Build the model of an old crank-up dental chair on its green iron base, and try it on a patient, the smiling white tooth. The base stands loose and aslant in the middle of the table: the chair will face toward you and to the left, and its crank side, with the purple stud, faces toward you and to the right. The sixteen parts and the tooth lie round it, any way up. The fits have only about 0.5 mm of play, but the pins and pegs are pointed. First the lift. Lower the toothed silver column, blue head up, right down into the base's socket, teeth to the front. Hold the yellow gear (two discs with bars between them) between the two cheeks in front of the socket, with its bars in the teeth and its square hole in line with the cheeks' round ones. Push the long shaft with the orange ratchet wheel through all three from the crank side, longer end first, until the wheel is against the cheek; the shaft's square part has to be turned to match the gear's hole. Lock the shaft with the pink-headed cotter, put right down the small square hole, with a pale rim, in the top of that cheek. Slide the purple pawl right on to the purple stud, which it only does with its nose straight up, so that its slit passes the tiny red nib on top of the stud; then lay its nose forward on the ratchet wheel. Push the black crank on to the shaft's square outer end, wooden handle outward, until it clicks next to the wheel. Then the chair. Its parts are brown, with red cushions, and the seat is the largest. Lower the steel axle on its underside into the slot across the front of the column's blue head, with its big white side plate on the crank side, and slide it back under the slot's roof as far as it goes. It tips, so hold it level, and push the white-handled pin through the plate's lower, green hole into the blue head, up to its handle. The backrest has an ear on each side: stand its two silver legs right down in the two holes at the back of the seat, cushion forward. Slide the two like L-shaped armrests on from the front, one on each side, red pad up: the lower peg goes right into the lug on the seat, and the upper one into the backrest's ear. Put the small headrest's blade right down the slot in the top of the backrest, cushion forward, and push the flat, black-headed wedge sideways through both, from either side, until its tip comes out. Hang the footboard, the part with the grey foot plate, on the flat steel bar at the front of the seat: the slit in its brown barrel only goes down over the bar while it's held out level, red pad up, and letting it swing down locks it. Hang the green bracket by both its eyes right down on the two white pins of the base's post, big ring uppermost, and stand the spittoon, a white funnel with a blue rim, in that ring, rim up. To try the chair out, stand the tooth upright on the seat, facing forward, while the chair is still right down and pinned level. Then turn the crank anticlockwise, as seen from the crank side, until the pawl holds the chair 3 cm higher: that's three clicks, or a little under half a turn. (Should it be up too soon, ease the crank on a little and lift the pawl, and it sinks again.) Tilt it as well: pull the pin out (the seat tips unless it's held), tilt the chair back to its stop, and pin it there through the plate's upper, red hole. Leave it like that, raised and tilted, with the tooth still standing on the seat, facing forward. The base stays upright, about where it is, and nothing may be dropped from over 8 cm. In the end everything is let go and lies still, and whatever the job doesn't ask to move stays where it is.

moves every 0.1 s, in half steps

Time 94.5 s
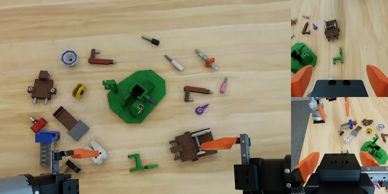C573 R522616250426567502496499400091 L477629247563576515493487599090

L491506505498496500500
L480510512494492499500
L478510513494492499500
L478512513494490499500
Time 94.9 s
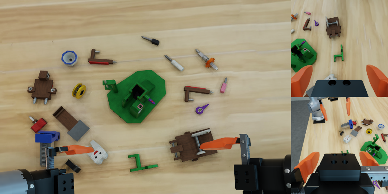C573 R522616250426567502496499400091 L474631249563576515488491599090

L478512513494488499500
L478512515494488499500
L478512515494490499500
L476512515494490499500
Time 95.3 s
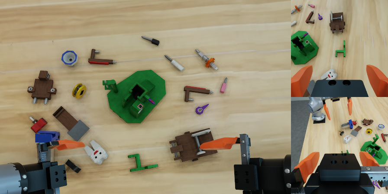C573 R522616250426567502496499400091 L470633252562577516480495598090

L485508510496492499500
L485508510496490501471
L480510514494488503471
L478514515492488503484
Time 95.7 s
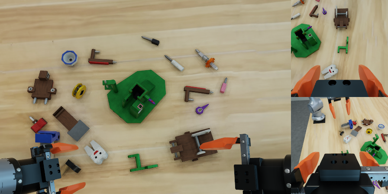C573 R522616250426567502496499400091 L466635254560578518473499596063

L478514517492486503500
L478514517492486503500
L487510510496492503500
L487510508496490503500
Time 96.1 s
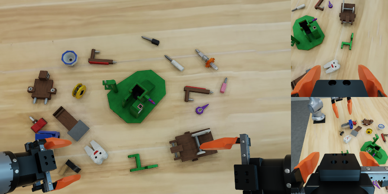C573 R522616250426567502496499400091 L462637257557580519466502594062

L482512514494488503500
L478516517491486505500
L478516517491484505500
L482510514495488505500
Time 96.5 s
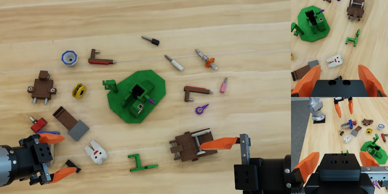C573 R522616250426567502496499400091 L458640260552583520456506590062

L482510514495488505500
L482512518495486505500
L479514520493486505500
L480514518493486505500
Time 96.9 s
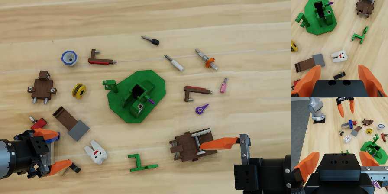C573 R522616250426567502496499400091 L454642263547586522448507585062

L480514518495486505500
L482512516496486503500
L480514518496486503500
L480514518495486505500
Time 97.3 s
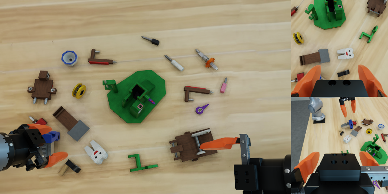C573 R522616250426567502496499400091 L450645267542588524439508579062

L480514518495486505500
L480514518495486505500
L479514520493486505500
L481514520493486505500
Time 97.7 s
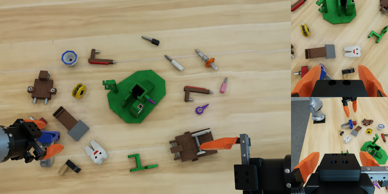C573 R522616250426567502496499400091 L446648270536590524431509572062

L479514520495484505500
L480512518495486505500
L482512518496486503500
L482512518496486503500
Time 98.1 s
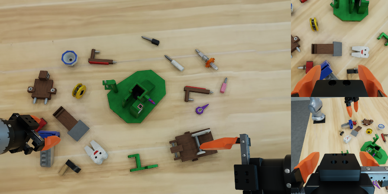C573 R522616250426567502496499400091 L442650274531592525423509564062

L482514518493484505500
L481514520493484505500
L481514520494486503500
L486510514494488503500
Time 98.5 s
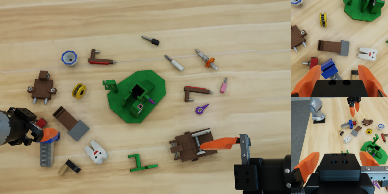C573 R522616250426567502496499400091 L439653277526594523417509555062

L484510514494486503500
L484514516492484503500
L482516518489482505500
L484512516491484505500
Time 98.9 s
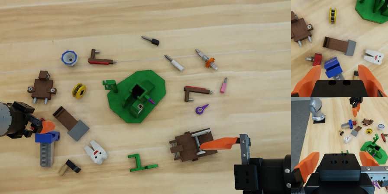C573 R522616250426567502496499400091 L435655280521596520411510544062

L484514516489482505500
L484518516485480504500
L484518516485480504500
L484520514483478506500
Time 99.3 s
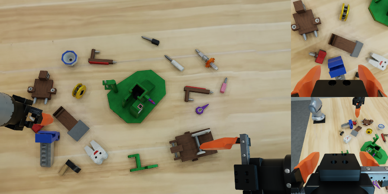C573 R522616250426567502496499400091 L432658283515598513405511529062

L487524510479478507500
L491520507485484506500
L494520501487486506500
L495524495485486508500
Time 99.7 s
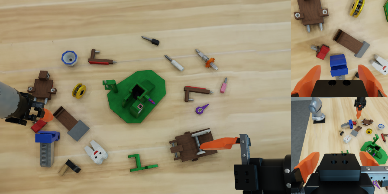C573 R522616250426567502496499400091 L431662283509600503402508515062

L495530495483486508500
L497520496489490505500
L499518496494494503500
L499518492495496505500
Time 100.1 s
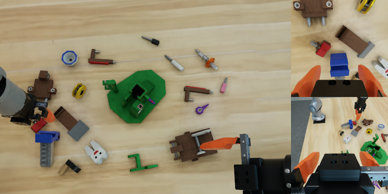C573 R522616250426567502496499400091 L430667282505600496400506508062

L500522488493498505500
L499520490496498503500
L499518492496496503500
L499516490496496503500
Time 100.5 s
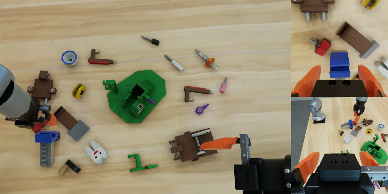C573 R522616250426567502496499400091 L430670281503600493400503505062

L499514490
L499512494496498501500
L499512494
L499508496
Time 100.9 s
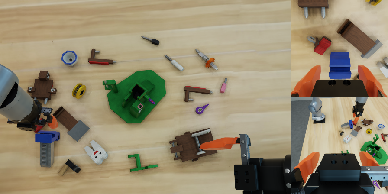C573 R522616250426567502496499400091 L430672279502600491400502504062

L499508496
L501508496
L501508494498500502500
L501508492
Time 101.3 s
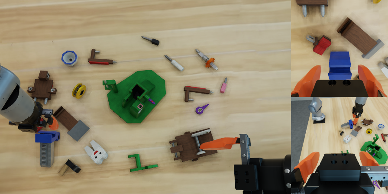C573 R522616250426567502496499400091 L430674278502600491400502504062

L499510492
L499508494
L501508496
L501508494
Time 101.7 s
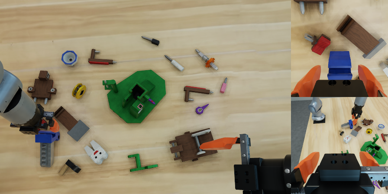C573 R522616250426567502496499400091 L430676277501600490400502504062

L499508494
L499506494
L501504496
hold
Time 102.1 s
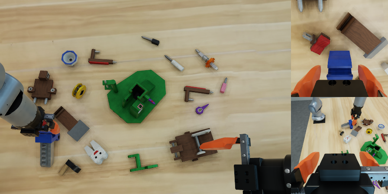C573 R522616250426567502496499400091 L430677277501600490400502504062

hold
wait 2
L500506498
L501510496
L499512494
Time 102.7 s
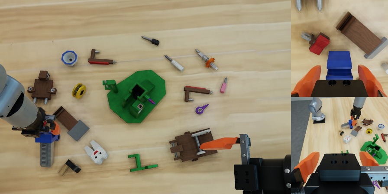C573 R522616250426567502496499400091 L430678276501600490400502504062

L499510496
L500506498
L500506498
L500510498
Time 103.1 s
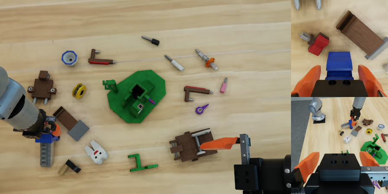C573 R522616250426567502496499400091 L430680276501600491400502504062

L500510498
L500510498
L498512498
L498508498
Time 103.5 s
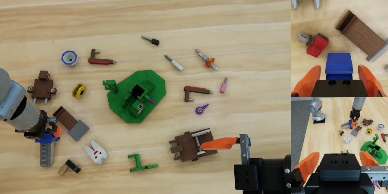C573 R522616250426567502496499400091 L430682275501600491400502504062

L500508498
L500510500
L498512498
L498512498
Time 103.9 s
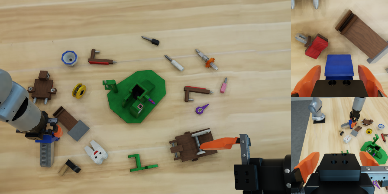C573 R522616250426567502496499400091 L430683275501600491400502504062

L498512498
L500506500498500500468
L500502500498500500467
L500502500498500500482
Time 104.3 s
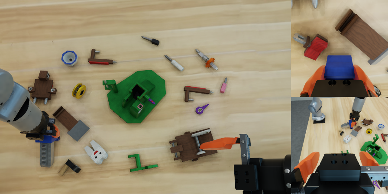C573 R522616250426567502496499400091 L430684275501599490400502504044

L500502500498500500487
L500502500500500500487
L500502500500500500487
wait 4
L500490500
L500478500
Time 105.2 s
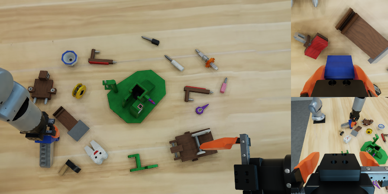C573 R522616250426567502496499400091 L430683275501599489400502504044

L500468502
L499480504
L507484507506502497490
L515478508511502491490
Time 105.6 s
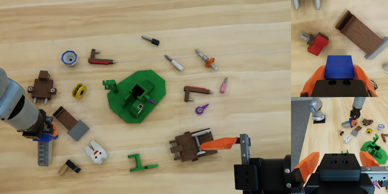C573 R522616250426567502496499400091 L431679276503600492400503505044

L519474508511504489490
L513480506509504493490
L517482506511504493490
L521482509511506491490
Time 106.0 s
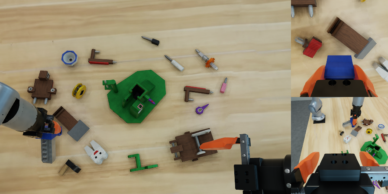C573 R522616250426567502496499400091 L434675278509600500401509508044

L523480509511508491490
L521482509513508492490
L519484508511506491490
L519484508509506493490
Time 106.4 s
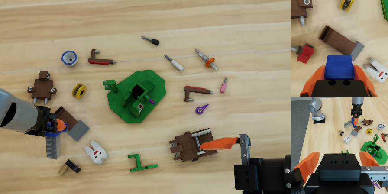C573 R522616250426567502496499400091 L438672280515599507402514514044

L523484509509506493490
L525482509511506493490
L523482509511508495490
L523482509511508495490
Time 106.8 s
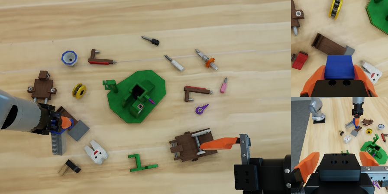C573 R522616250426567502496499400091 L443669282519597513403516520044

L519486508509506495490
L519488508507506495490
L521486511509506495490
L525482511511508495490
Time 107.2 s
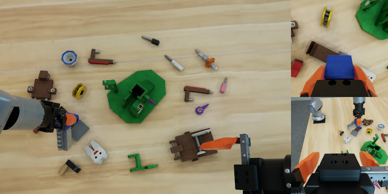C573 R522616250426567502496499400091 L447667284523596518405518525044

L525482509511508495490
L525484511511506495490
L523484509509506495490
L521486509509508495490
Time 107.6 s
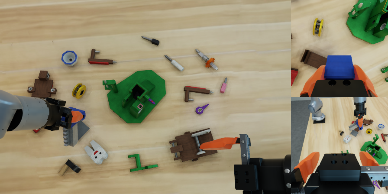C573 R522616250426567502496499400091 L452664286527593524407520531044

L525484511511508495490
L525484509510506497490
L525484511508506497490
L525484511509508495490
